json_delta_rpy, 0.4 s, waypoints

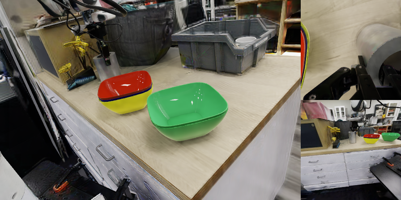R 597 201 134, -2 0 -100, 60 80 -1, 22. Camera -14 -418 356, 72 51 -48, 47 -86 -20

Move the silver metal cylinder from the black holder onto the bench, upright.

{"arm": {"position": {"x": 4.9, "y": 3.8, "z": -8.3}, "rotation": {"roll": -0.4, "pitch": -1.0, "yaw": 1.0}, "grip": 0.00}}
